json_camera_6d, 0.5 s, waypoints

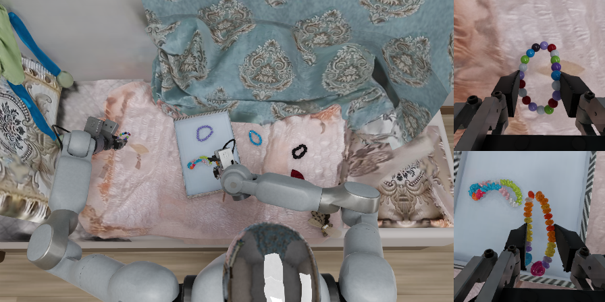R -16 56 1431, -15 -10 98, 94 -31 11, 31. L -408 -44 1479, 21 -9 97, 92 36 -17, 41. Camera 1427, -1 -39 -92
{"right": {"position": [-0.016, 0.056, 1.431], "rotation": [-0.297, -0.945, -0.139, 0.943, -0.313, 0.110], "gripper": 0.031}, "left": {"position": [-0.408, -0.044, 1.479], "rotation": [0.331, -0.930, -0.158, 0.919, 0.355, -0.168], "gripper": 0.041}}

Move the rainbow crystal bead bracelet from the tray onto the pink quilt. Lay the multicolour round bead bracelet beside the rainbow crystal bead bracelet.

{"right": {"position": [0.071, 0.140, 1.395], "rotation": [-0.045, -0.992, -0.117, 0.999, -0.046, 0.004], "gripper": 0.000}, "left": {"position": [-0.404, -0.043, 1.479], "rotation": [0.329, -0.931, -0.159, 0.919, 0.354, -0.172], "gripper": 0.000}}
